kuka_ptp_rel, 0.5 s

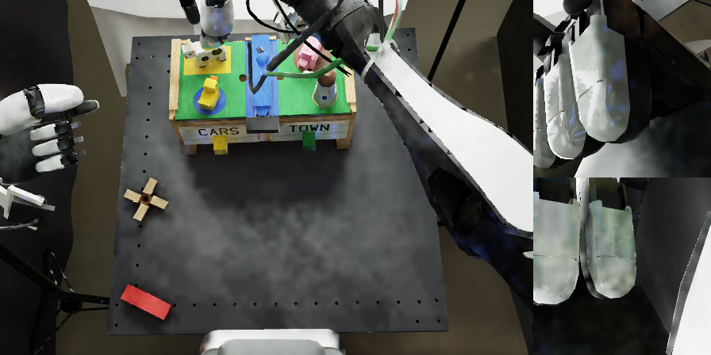R joints 6 -115 125 11 -34 -68, 579 102 199, -40 59 -70, -88 -46 11, 29, tips 39 100 68, 41 45 74, 22 74 4, 36 74 -10, 49 73 -28. L joints 33 -35 72 -61 30 -13, 477 249 196, 61 -76 21, 26 -6 -96, 36, tips 24 -101 84, 23 -39 86, 23 -73 23, 39 -70 12, 57 -68 2. Camera 129 -10 839, 35 4 -94, 0 -100 -5

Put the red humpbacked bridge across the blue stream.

R: PTP_REL {A1 4.99, A2 17.30, A3 -22.23, A4 -12.47, A5 -3.50, A6 13.06}
R: GRIP(36.6)
L: PTP_REL {A1 8.28, A2 6.72, A3 -14.97, A4 9.13, A5 -23.16, A6 18.82}
L: GRIP(40.3)
